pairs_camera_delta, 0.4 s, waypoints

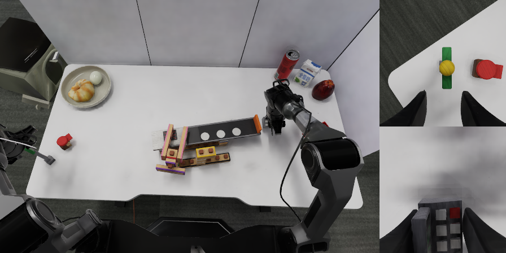R 322 -19 881, 29 32 90, 0 94 -34, 38. L -504 70 708, -27 21 94, 59 -73 33, 30. Camera 859, -1 -42 -91

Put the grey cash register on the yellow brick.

R: position x=-59 y=-98 z=-76 rotation rx=+9.6 ry=-12.3 rz=-22.5 grip=-38 | L: rotation rx=-0.1 ry=+0.1 rz=+0.0 grip=-1
